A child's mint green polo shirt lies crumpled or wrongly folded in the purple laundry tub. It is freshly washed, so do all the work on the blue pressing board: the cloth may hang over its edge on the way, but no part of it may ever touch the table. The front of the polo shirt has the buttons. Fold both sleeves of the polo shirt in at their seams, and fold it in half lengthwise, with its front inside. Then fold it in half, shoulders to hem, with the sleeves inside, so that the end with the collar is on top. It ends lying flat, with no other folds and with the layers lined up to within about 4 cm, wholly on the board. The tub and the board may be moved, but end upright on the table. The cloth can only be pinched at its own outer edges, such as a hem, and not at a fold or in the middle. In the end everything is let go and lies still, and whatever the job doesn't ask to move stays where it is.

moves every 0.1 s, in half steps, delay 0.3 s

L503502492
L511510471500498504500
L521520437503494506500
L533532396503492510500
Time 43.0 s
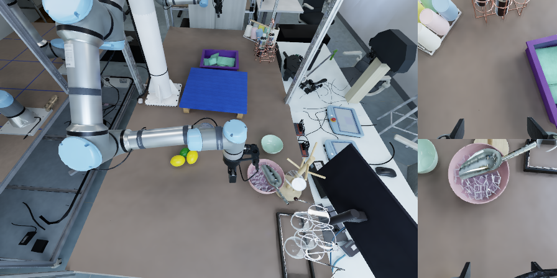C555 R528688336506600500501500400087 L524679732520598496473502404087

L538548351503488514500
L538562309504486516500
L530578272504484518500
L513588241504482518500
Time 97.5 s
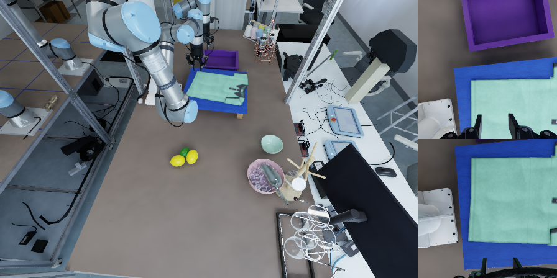C555 R483673509500600500598500481042 L492670570500600500598500480041

R534480462496520500500
R570456418492542499500
R606424366488568499500
R631388317488594497500
R608402346490580499500
R609376319492596497500
R601356300494610497500
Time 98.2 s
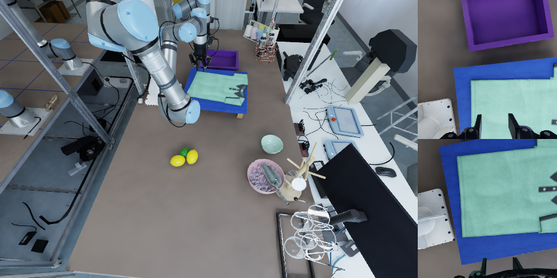C555 R490668501500600497594499466042 L492670570500600500598500480041

R577380337496592496500
R569358320500606496500
R555346313504614496500
R542332308509622493500
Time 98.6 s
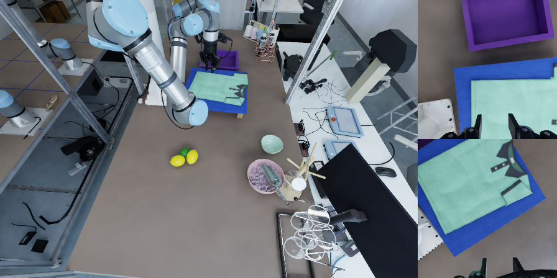C555 R504654479499600493574495433042 L492670570500600500598500480041

R528366350510598495500
R516372364511592493500
R506392389512580495500
R501412411510564495500
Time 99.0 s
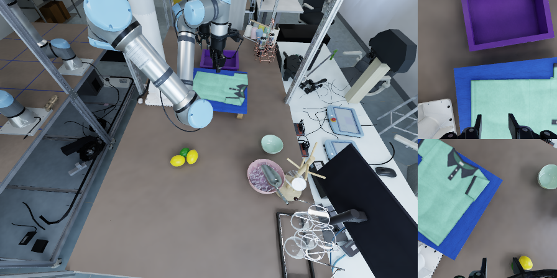C555 R512636457498600494536495407042 L492670570500600500598500480041

R498438440508546497500
R498462464506528497500
R498480482502514498500
R499490492502506498500
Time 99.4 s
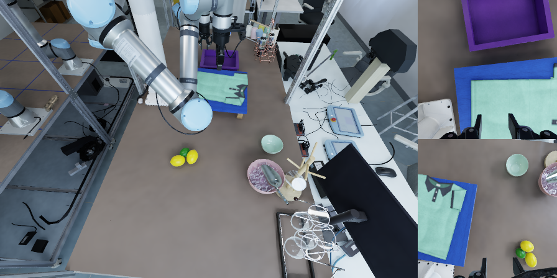C555 R513623442499600498503498400042 L492670570500600500598500480041

R500496496
hold
hold
hold
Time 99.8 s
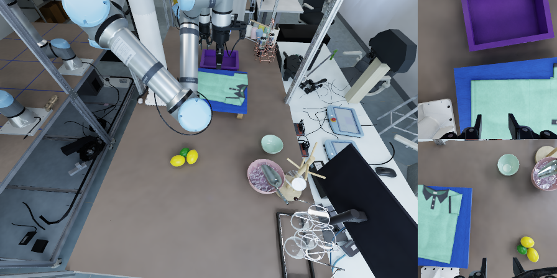C555 R513620439500600500494500400042 L492670570500600500598500480041

hold
L502502498
L510506495500506500500
L521514490500512500500
L535524484500522500500
L550534479500532500500
L564544475500540500500
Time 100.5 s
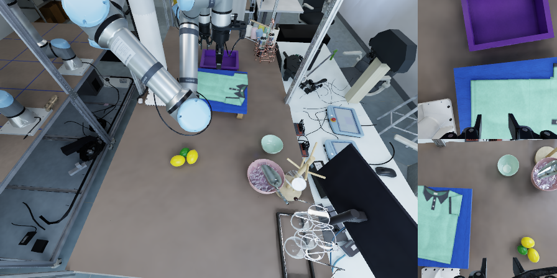C555 R513619439500600500494500400042 L492670569500600500598500479041

L580556473502548500500
L592564472502556500500
L606574475502562500500
L616580478500568500500
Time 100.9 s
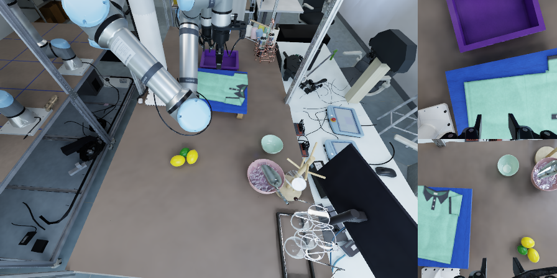C555 R513619439500600500494500400042 L498674567500600500595500468041

L627586484500572500500
L634590492500576500500
L641594501500578500500
L644596509500580500500
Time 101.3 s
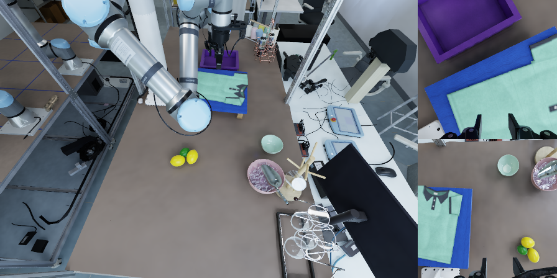C555 R513619439500600500494500400042 L508681564500600501586500449041

L645596519500580502500
L644594529500578502500
L641590537500576502500
L635586544500574500500
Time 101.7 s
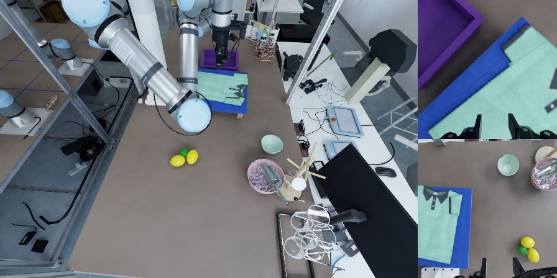C555 R513619439500600500494500400042 L526693563500600501562500422041

L628580549500570500500
L618574552500566500500
L606566553500560500500
L592558551498552500500
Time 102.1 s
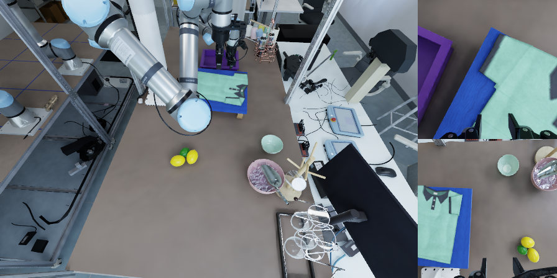C555 R513619439500600500494500400042 L541703567500600501538501407041

L577548546498544500500
L562538538498536500500
L545528529500526500500
L530518519500516500500
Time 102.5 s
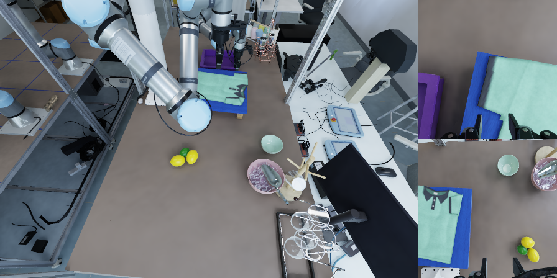C555 R513619439500600500494500400042 L555712573500600501512501401041

L517510510500510500500
L509504505
L504502504
hold
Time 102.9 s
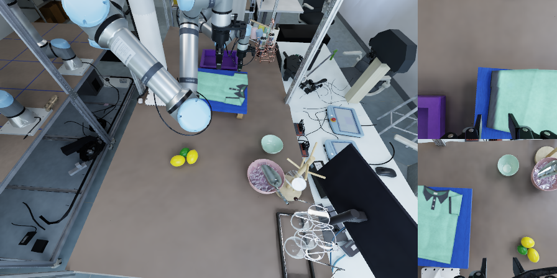C555 R513619439500600500494500400042 L562717577500600500497500400041

hold
hold
hold
hold
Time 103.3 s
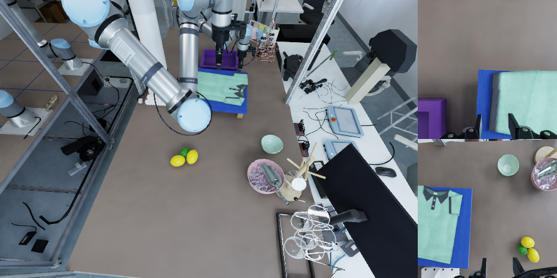C555 R513619439500600500494500400042 L563717578500600500495500400041

L500502500
L500504500
L500506500
L500508500
L500508500
L500510500
L500510498
L500510498
L500510498
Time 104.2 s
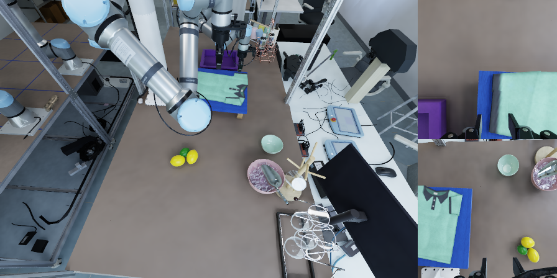C555 R513619439500600500494500400042 L563717578500600500495500400041

L500510498
L500510496
L500510496
L500510496
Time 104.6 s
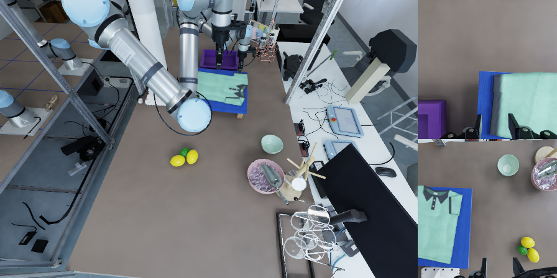C555 R513619439500600500494500400042 L563719578500600500495500400041

L500508496
L500508496
L500508496
L500508496
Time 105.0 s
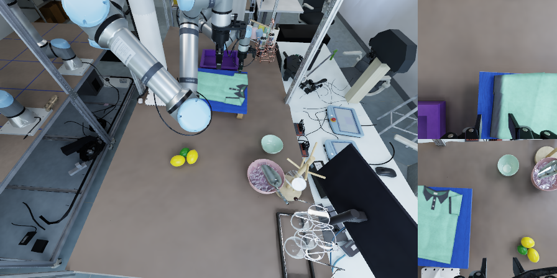C555 R513619439500600500494500400042 L564720578500600500495500400041

L500508496
L498508496
L497508494
L497508494
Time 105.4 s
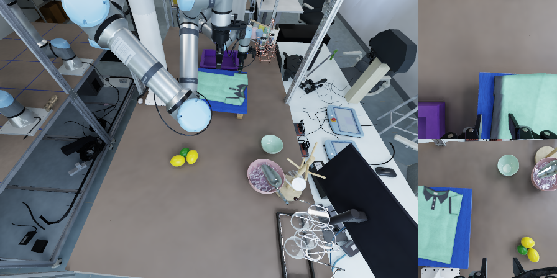C555 R513619439500600500494500400042 L564720578500600500495500400041

L498510496
L498508496
L498508496
L498510496
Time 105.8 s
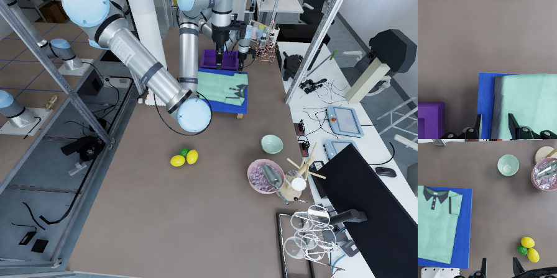C555 R513619439500600500494500400042 L564721578500600500495500400041

L498510496
L498510496
L498510496
L498510496
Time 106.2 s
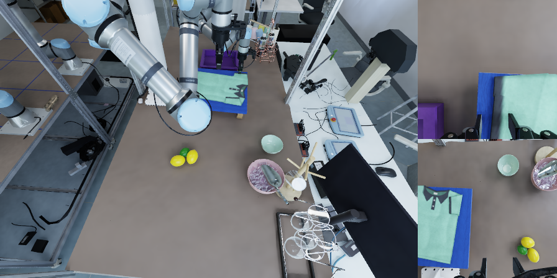C555 R513619439500600500494500400042 L564722578500600500495500400041

L498508496
L498508496
L498508496
L500500500
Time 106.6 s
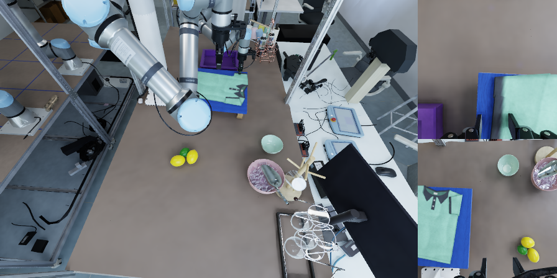C555 R513619439500600500494500400042 L564723578500600500495500400041

hold
hold
L498496500
L498494500
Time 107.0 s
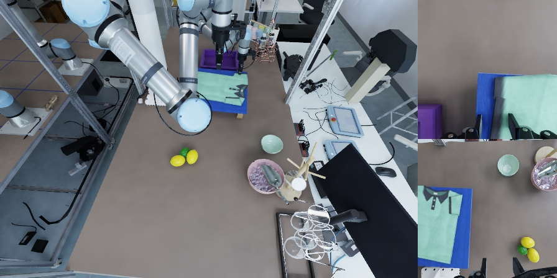C555 R513619439500600500494500400042 L564724578500600500495500400041

L500492500
L500492498
L500494498
L500496498500500500460
L500496498500500500460
L500496498500500500460
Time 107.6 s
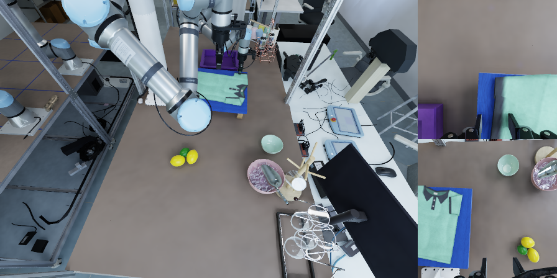C555 R513619439500600500494500400042 L564723578500600500495500400041

L500496496
L500498496500500500472
L500498498500500500487
L500500498500500500488
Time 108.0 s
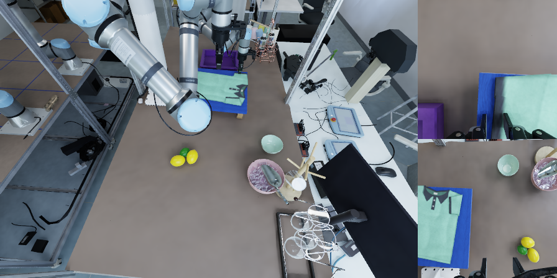C555 R513619439500600500494500400042 L564723578500600500495500400020

L500500500500500500488
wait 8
L500482498499500494490
L500462496499502488490
L497440488498504484490
L494426483500508480490
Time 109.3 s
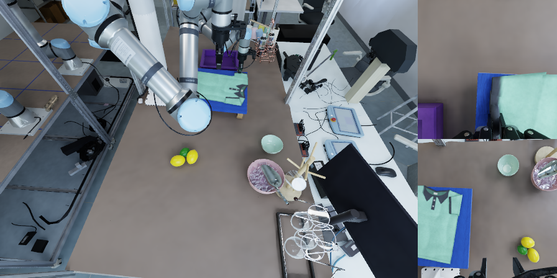C555 R513619439500600500494500400042 L564722578500600500495500400012

L490420467500512480490
L487420453500514480490
L487434449500516484490
L487448449501516486490
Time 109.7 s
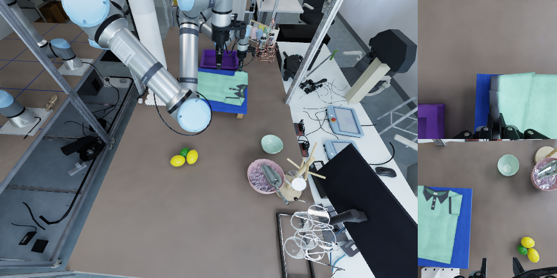C555 R513619439500600500494500400042 L564716576506600499494500400012

L489458449499516490490
L489468453499514492490
L490476461499512494490
L490484463500512496490
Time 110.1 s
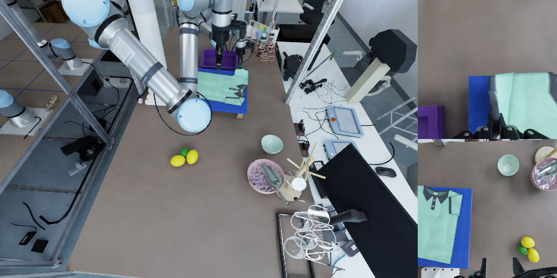C555 R513619439500600500494500400042 L563708571513599499488500401012

L490490463502510498490
L490494463502510500490
L490496465502510500490
L492500467502510500490
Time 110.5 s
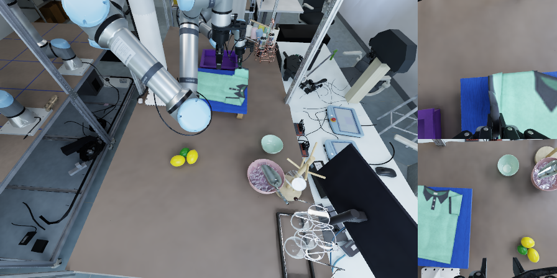C555 R513619439500600500494500400042 L562705567516599498483501402012

L493500471502510500490
L493502475500508500490
L494504479500506500490
L494506481500506502490
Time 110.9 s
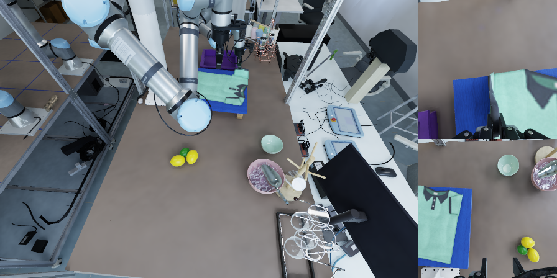C555 R513619439500600500494500400042 L561704563516599498479501402012

L496506480
L496508482
L496508482500504502490
L494508483
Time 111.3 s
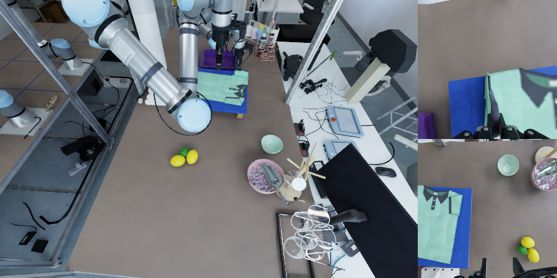C555 R513619439500600500494500400042 L560704560516599497476501403012

L494506485500504502490
L495506487
L495506487
L495506488500504502490
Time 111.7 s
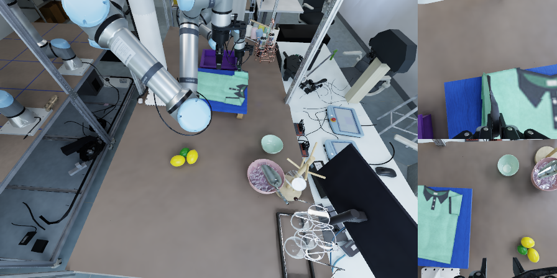C555 R513619439500600500494500400042 L560705558515599497474501403012

L497506488
L497504488
L497504488
L497504488
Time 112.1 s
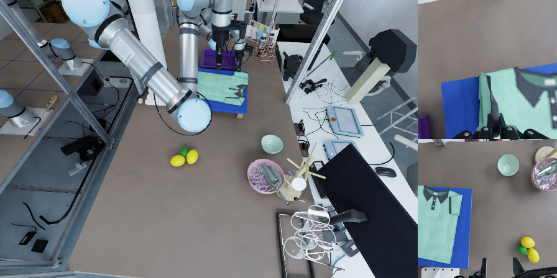C555 R513619439500600500494500400042 L560706557515599497473501404012

L495506490500504500490
L495506490
L495506490
L497506490
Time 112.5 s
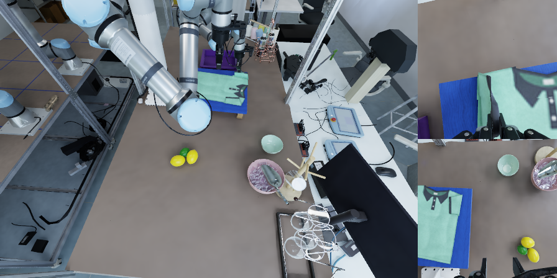C555 R513619439500600500494500400042 L560706556514599497473501404012

L497504490
L497502492
L497502494
L498502496
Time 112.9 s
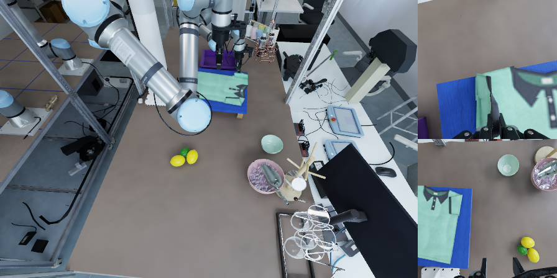C555 R513619439500600500494500400042 L559706555514599497471501404012

L498502496
hold
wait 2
L499500492502500502530
L498498484502500502530
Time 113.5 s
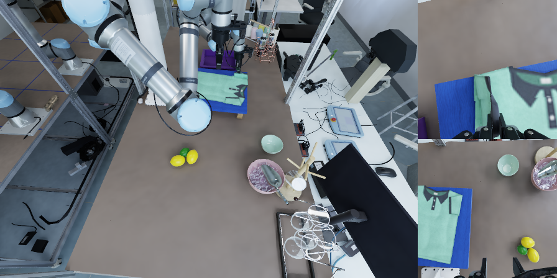C555 R513619439500600500494500400042 L559707554514599497471501404012

L499498486502500502530
L499498490500500500530
L497482488500500500520
L497468486500500500505
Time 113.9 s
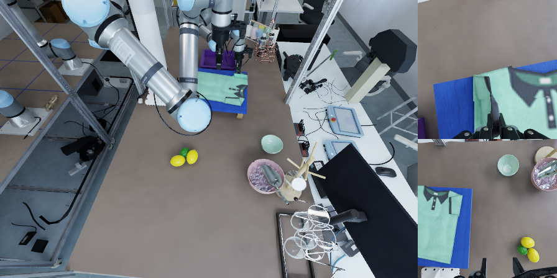C555 R513619439500600500494500400042 L559707554514599497471501404012

L496444478
L493424471
L497404476
L498390484
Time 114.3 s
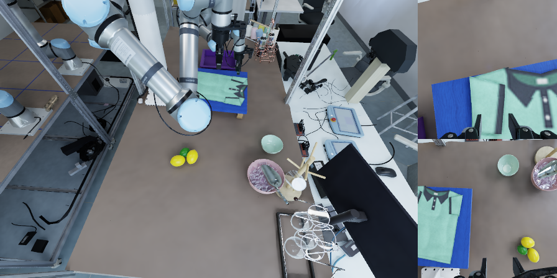C555 R513619439500600500494500400042 L558705552514599498471502404042

L499382492
L500376498
L502404500
L502432500
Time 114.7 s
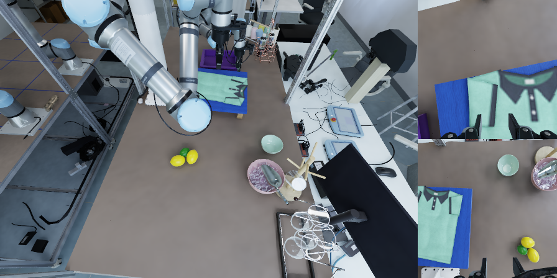C555 R513619439500600500494500400042 L558695549514599498471502404042

L502460502
L502478502
L502488502
L502492502
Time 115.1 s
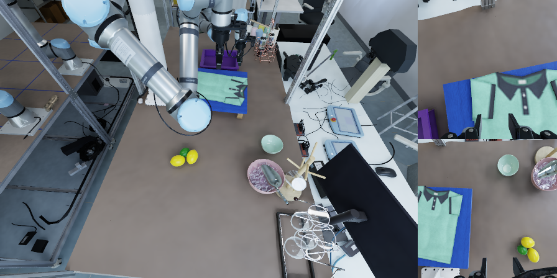C555 R513619439500600500494500400042 L557684548514599498471502404042

hold
hold
hold
L500504500
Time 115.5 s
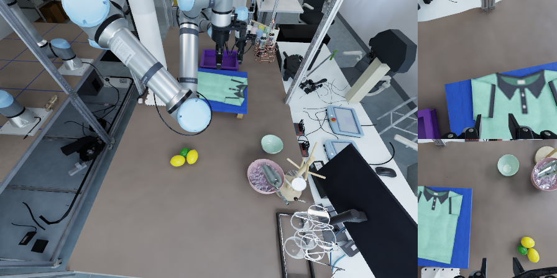C555 R513619439500600500494500400042 L558682548514599498471502404042

L498504500
L498504500
L498504500
L498504500
L498504500
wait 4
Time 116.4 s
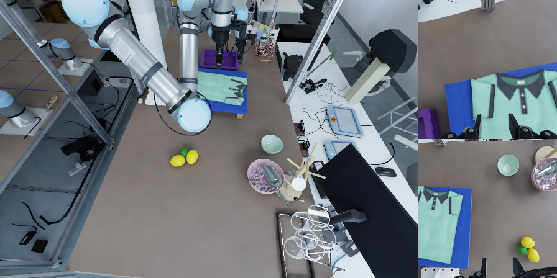C555 R513619439500600500494500400042 L558681548514599497471502404042

hold
L496510484
L480540440500498504500
L453580378501496508500
L415620308501494512500
L424604331501496512500
L388624295501494514500
L411592345501496510500
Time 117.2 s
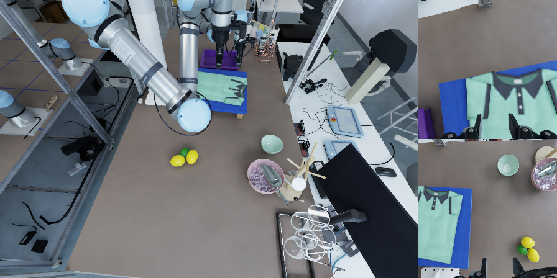C555 R513619439500600500494500400042 L556685545513599498471502404042

L378608318501496512500
L350612305501494514500
L375590342501496510500
L367584347501496510500
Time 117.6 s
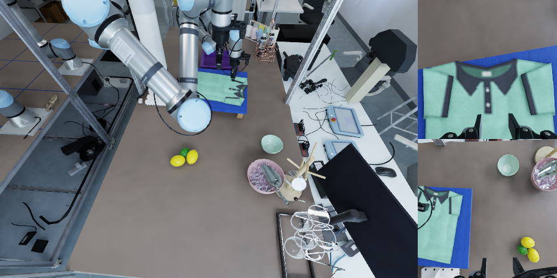C555 R513619439500600500494500400042 L544701521507600499474501404042

L391562379501496508500
L420542414501498506500
L448524443
L471510469
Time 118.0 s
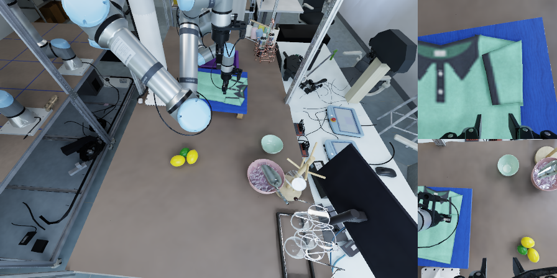C555 R513619439500600500494500400042 L529713501502600500476501403042

L486502483
L493498491
L497498494
L502498496
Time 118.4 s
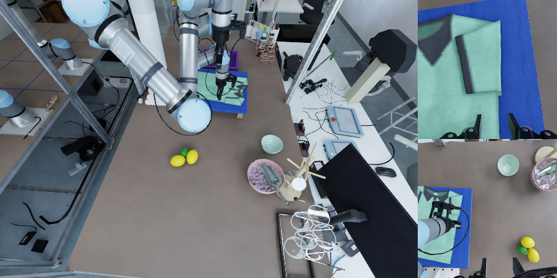C555 R513619439500600500494500400042 L521717493500600501476501403042

L502498500
hold
hold
hold
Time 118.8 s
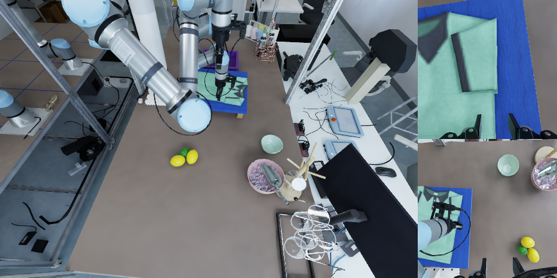C555 R513619439500600500494500400042 L520717492500600501476500403042

hold
hold
L502500504
L502502504
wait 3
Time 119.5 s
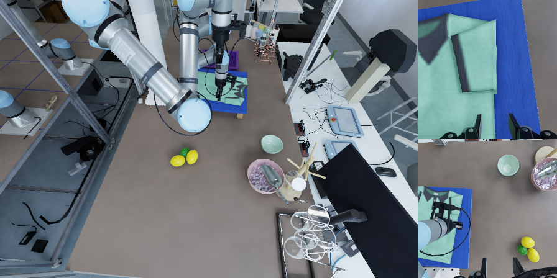C555 R513619439500600500494500400042 L520717492500600500476500403042

hold
L500502500
L500504500
L500506500
L500508500
L500508500
L498510500
L498510500
L498510500
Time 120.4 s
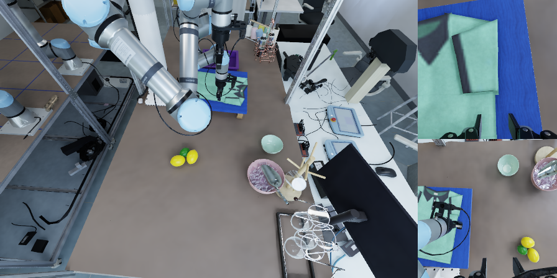C555 R513619439500600500494500400042 L521717492500600500476500403042

L498510500
L498510500
L498510500
L496510500
